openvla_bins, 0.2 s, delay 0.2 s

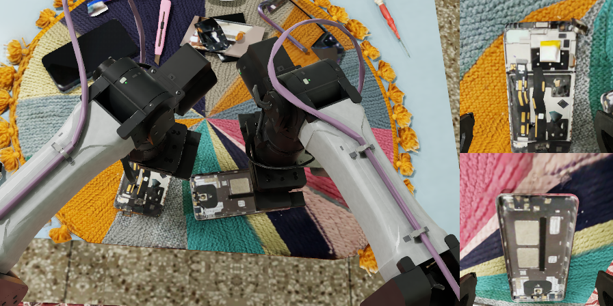R 45 33 868, -18 41 89, 17 91 -39, 90. L -121 1 861, -11 22 97, 97 24 6, 90. Camera 861, 14 -40 -91

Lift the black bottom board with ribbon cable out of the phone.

127 133 138 129 128 128 255 126 135 136 126 127 130 84
